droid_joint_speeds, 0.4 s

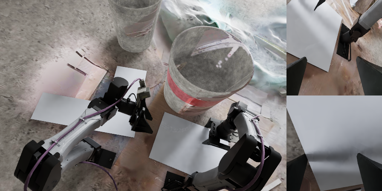R joints -16 103 63 -59 2 76, 257 -273 20, -16 0 -99, -99 3 16, 87. L joints -15 63 35 -9 69 -6, 180 15 181, 3 -98 -21, -75 -17 64, 87. Camera -5 21 844, 40 8 -91, 30 -95 5

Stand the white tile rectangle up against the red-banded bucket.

[0.06, -0.04, -0.15, -0.13, 0.01, -0.07, 0.00, 0.00, 0.00, 0.00, 0.00, 0.00, 0.00, 0.00]
